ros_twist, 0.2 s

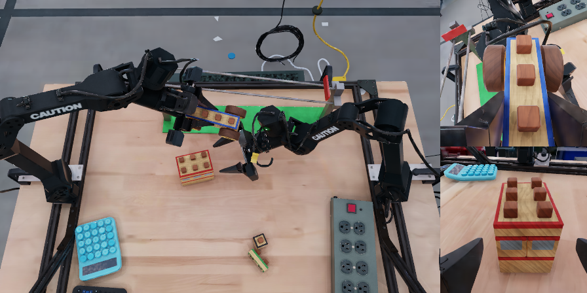R 87 15 76, -22 92 -32, 97 23 -1, 76. L 110 35 274, -2 -82 -57, -90 27 -35, 31. Camera -304 2 1023, 41 1 -91, 0 -100 -1

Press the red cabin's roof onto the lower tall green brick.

right_twist: {linear: {x: 0.000, y: 0.000, z: 0.000}, angular: {x: 0.00, y: 0.00, z: 0.00}}
right_gripper: {position: 0.077}
left_twist: {linear: {x: 0.139, y: -0.035, z: 0.048}, angular: {x: 0.01, y: 0.35, z: 0.26}}
left_gripper: {position: 0.000}
